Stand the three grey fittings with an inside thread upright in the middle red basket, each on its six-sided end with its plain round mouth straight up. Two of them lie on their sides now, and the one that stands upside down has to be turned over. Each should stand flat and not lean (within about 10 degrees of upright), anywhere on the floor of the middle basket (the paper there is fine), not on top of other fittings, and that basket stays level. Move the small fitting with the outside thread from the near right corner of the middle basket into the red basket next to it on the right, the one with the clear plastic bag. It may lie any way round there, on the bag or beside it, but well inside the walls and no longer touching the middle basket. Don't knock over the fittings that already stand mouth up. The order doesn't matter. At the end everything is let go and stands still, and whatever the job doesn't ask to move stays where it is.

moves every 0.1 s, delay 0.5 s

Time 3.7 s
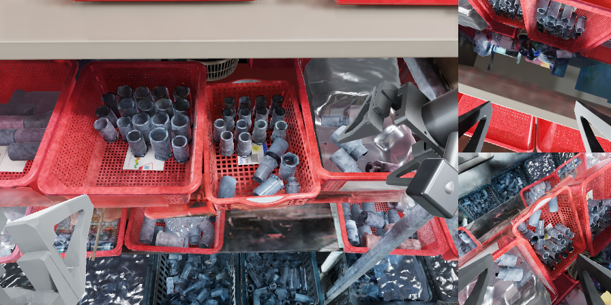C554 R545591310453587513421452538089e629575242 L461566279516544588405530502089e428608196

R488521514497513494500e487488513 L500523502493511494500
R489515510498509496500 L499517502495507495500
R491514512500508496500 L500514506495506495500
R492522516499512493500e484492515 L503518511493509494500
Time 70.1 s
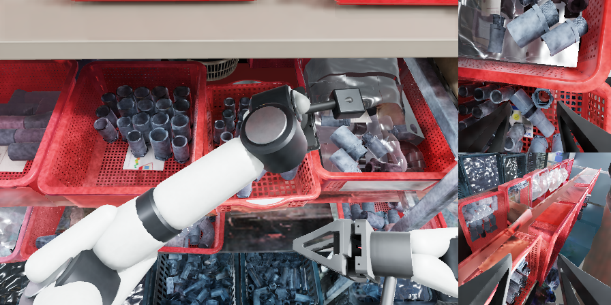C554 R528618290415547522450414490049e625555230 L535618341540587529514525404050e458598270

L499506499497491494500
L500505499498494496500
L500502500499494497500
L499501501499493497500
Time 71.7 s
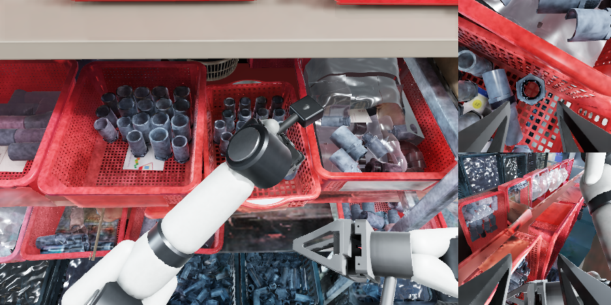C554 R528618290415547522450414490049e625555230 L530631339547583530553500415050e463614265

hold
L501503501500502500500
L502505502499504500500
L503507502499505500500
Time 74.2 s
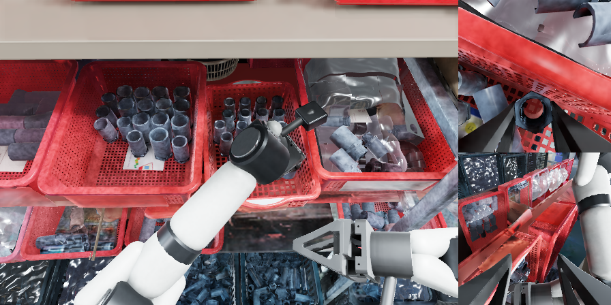C554 R528618290415547522450414490049e625555230 L534638343550583526546500411036e466616265

L500502498
L500502498
L500502499
hold
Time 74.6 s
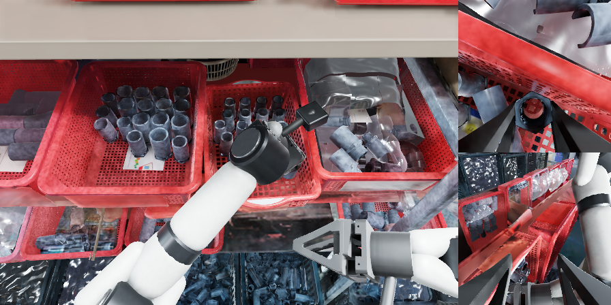C554 R528618290415547522450414490049e625555230 L535638343550582526545501411035e466616265

hold
R499499502500501501500 L497495498
R499497505 L495488497
R498496506500502502500 L494480497
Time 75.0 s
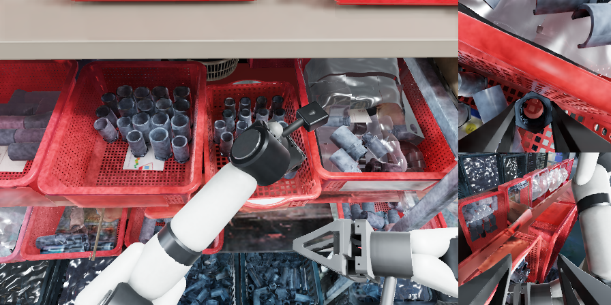C554 R528618290415547522450414490049e625555230 L535638343550582527545501411035e466617265

R498494508501502503500 L492472499
R497494509501502503500 L493473502497502499490
R496493510501503503500 L493478504494502497490
R497493511501503503500 L491484506490501496490
R497493511501503504500 L491487504487502494490
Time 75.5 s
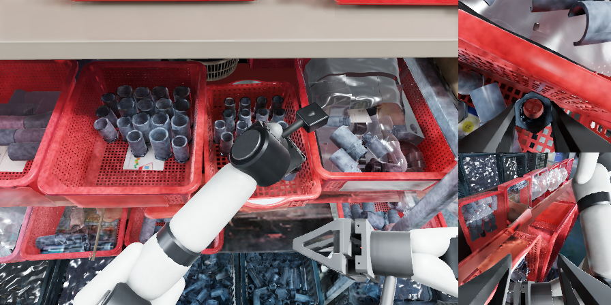C554 R528617290415547522450414490049e625555230 L534638342550583525546500411035e465616265

R497492513501503504500 L490487506486501493490
R498492513501503504500 L490485507486501492490
R498492512501503504500 L491484507485501491490
R498493512500503504500 L491483508485500490490e497467510
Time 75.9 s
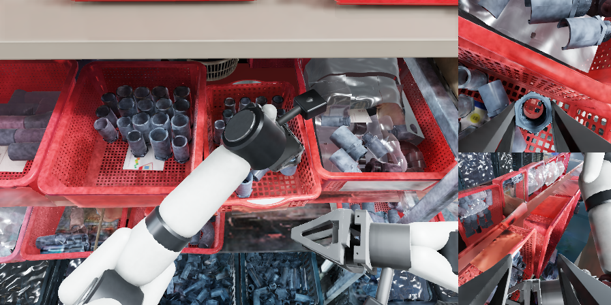C554 R527615293414544526452413490049e625555231 L533631341553583518543492410035e463610268

R497493512501503504500 L491480509485499490490e498465510
R497492513501504504500 L488477511487498491490
R497492512501504504500 L488477510487497490490
R498491512501503504500 L491476508486496489490
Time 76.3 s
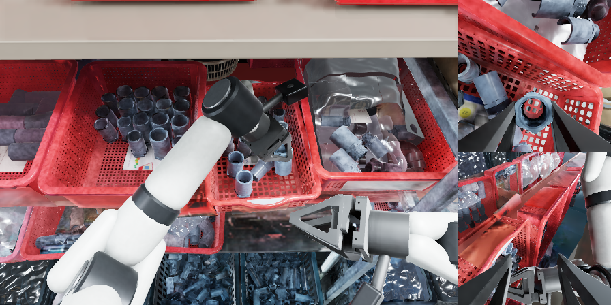C554 R526611298413540530456411489049e625556232 L528629341562579498540467414035e462603271

R499491512501503504500 L493474506487495488490e504470506
R499491513501503504500 L493472505488494487490e502471504
R498491512501503504500 L489473504489493489490
R498491512501504504500 L486475502489492489490
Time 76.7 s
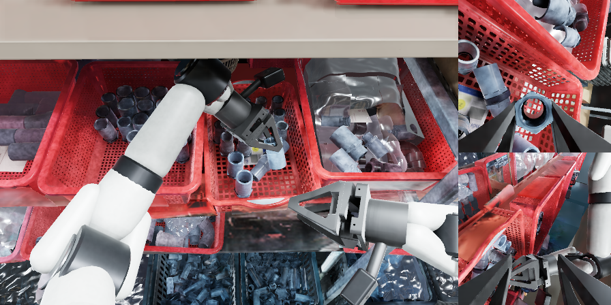C554 R525608302413535534459409489049e625556234 L524626344572567483536443426035e462592275

R498491511500504504500 L487475499488491488490
R498490511500503504500 L485476497488491488490e488491496
R498490511501503504500 L481479496487491488490
R499490512501503504500 L478481497488491490490
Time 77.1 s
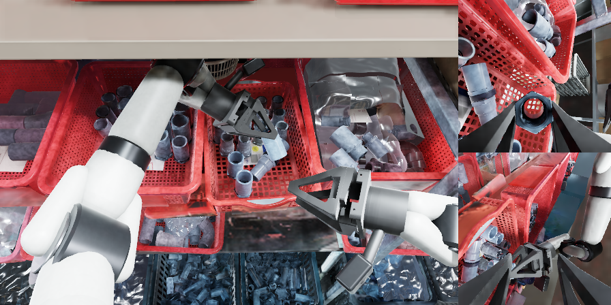C554 R525604307413531538462408489049e625556235 L521619344584549476529423443035e463584276

R499489511501503504500 L479482496488492488490
R499488511501503503500 L479485494487493487490e485496493
R498488511501503503500 L480484493486494487490e487491493
R498488511501503503500 L479483495487493489490
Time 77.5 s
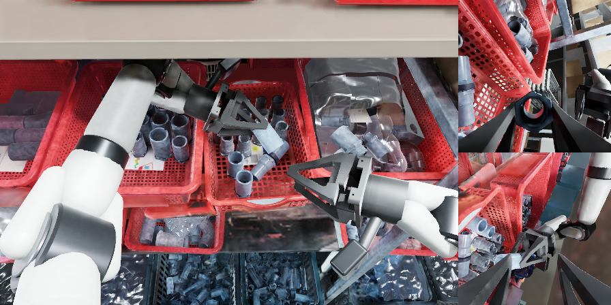C554 R524600311414527543466407489049e624557236 L517612342593529479519410461035e460582275

R497488511501503503500 L489473491488492490490
R497489510501503503500 L498474487489492492490e477480484
R498492507501502502500 L500481488490494495490e483472485
R498495505500502502500 L497477494493492496490e487464485
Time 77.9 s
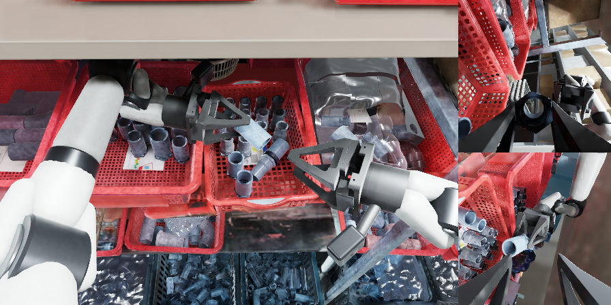C554 R524596315414522546470405489049e624557237 L509608339598509485506402481035e454582272

R498495505 L495474498497492498490
R497495504 L499476498500494499490
R498496503 L502481498500496499490
R499498503 L504484497500498499490
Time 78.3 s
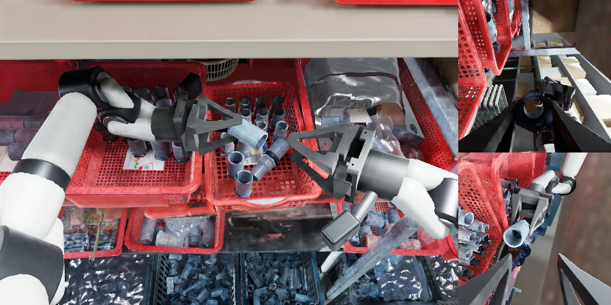C554 R523592318415518550473404489049e624557239 L508603334599494492494400500035e448580268

R499498504500501501500e502506502 L503485498500498499490
R498498504e502506503 L503486497500498499490
R499501502 L503486497500498499490e504479494
R498503500 L503486498e506479495
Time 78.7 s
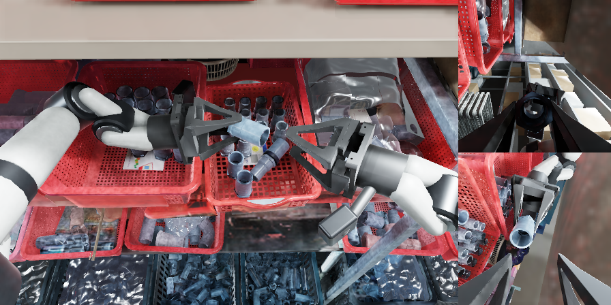C554 R523590319416517551474404489049e624557239 L507598332599490502490401508035e445569263

R499502500 L502483502503499499490
R499502500 L504484503503499498490
R499502500 L504491501
R499502500 L502494501
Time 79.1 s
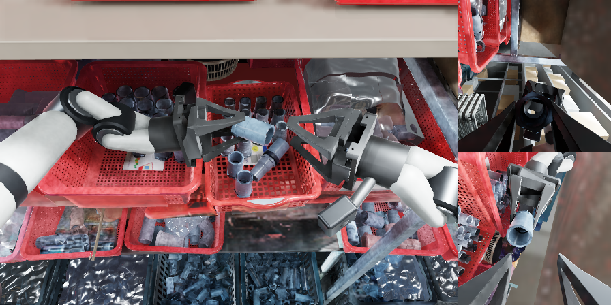C554 R523588321416516552474404487049e624558240 L509596330599489505489401511035e444565261

R499502500 L503492501
R499502500 L503493501
L502494501
L501495501
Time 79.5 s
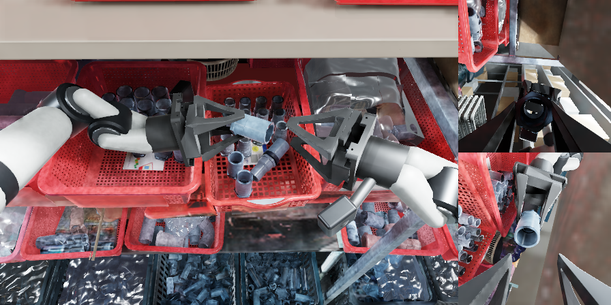C554 R523588321416516552474404487049e624558240 L508594329599489507489401511035e445560260

L501497500
L501498500
hold
hold
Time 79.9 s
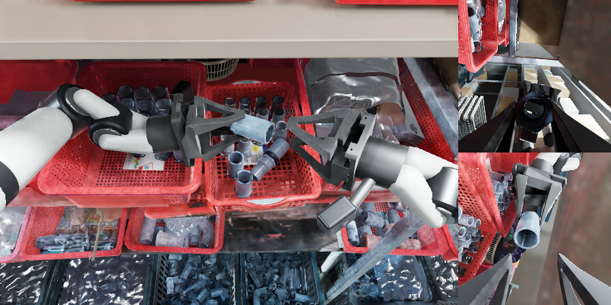C554 R523588321416516552474404488049e624558240 L508594330599489507488401511035e445560260

hold
R491505506
R481510512500501501500
R478508512
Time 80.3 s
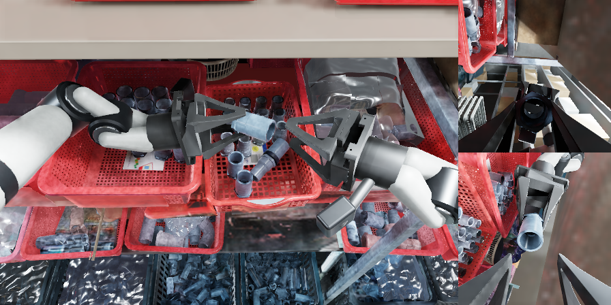C554 R523588321416516552474404488049e623559241 L509593330599489507488401510035e445560260

R481505510
R487501508 Le506494501
R492501506 Le507492501
R497499504e500508504
R500498503e501506501
R501500501501500499460 L499502500
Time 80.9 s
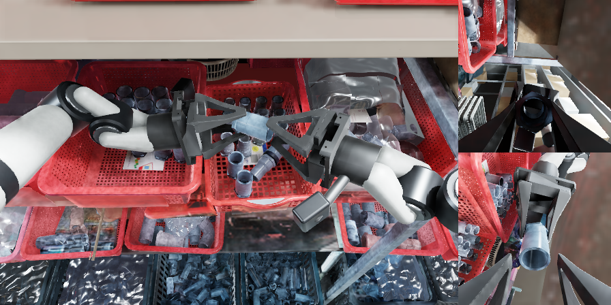C554 R516591324416516552476403490049e621563247 L509593330599489507488401510035e445560260

R500499499502499499460 L499502500
R501500500502500499465
R501499500502500500468
R501500501501500500468
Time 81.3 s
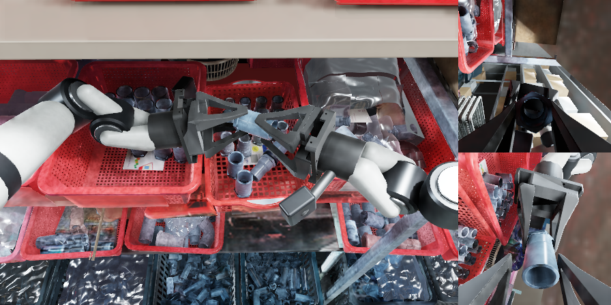C554 R513592327416516553476404490049e620566250 L509592330599488506487401510035e447558261

R500500501500500500468
L499499500500500500516
L499499500500500500516
L499499500500500500515
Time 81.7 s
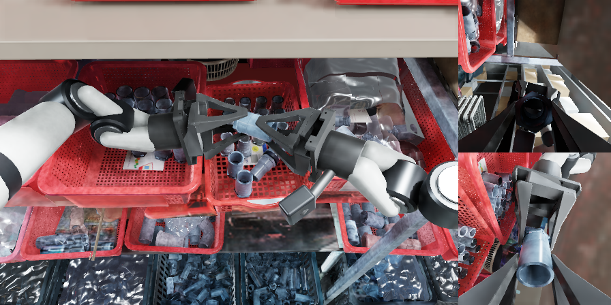C554 R513592327416516552475404489033e620567250 L509593329599488506488401510035e447558261

hold
hold
hold
hold
